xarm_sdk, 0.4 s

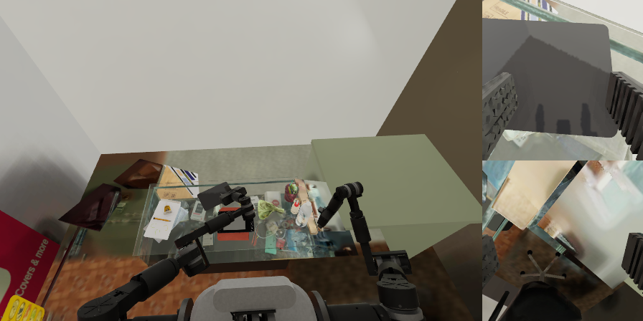R 483 -430 96, 0 0 -100, 67 -75 0, 80. L 711 94 55, 60 36 -71, 51 -86 -1, 56. Camera -43 21 1268, 64 -2 -77, -5 -100 -2
right.set_servo_cartesian([482.7, -430.0, 95.6, -180.0, 0.1, 41.8])
right.set_gripper_position(850)
left.set_servo_cartesian([710.7, 94.2, 55.3, -179.3, -44.7, 30.1])
left.set_gripper_position(599)

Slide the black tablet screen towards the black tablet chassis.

right.set_servo_cartesian([482.4, -430.2, 95.7, -179.9, 0.2, 41.7])
left.set_servo_cartesian([716.2, 96.7, 35.1, -179.1, -44.2, 30.1])
left.set_gripper_position(612)
